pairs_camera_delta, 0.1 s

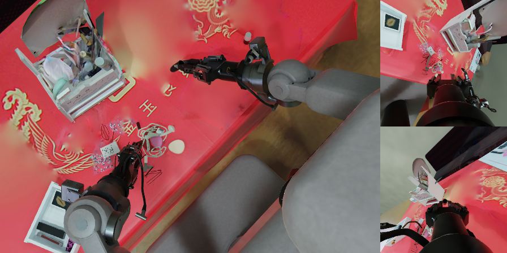R -25 -159 1314, -86 -17 48, 49 -53 69, 19. L -119 55 1222, 23 -42 88, 11 -88 -45, 37. Camera 1353, 0 -22 -98

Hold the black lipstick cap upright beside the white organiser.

R: position x=-6 y=+30 z=-1 rotation rx=-3.5 ry=-10.7 rz=+3.0 grip=-19 | L: position x=+12 y=-45 z=+19 rotation rx=+0.4 ry=+14.4 rz=-8.0 grip=-1
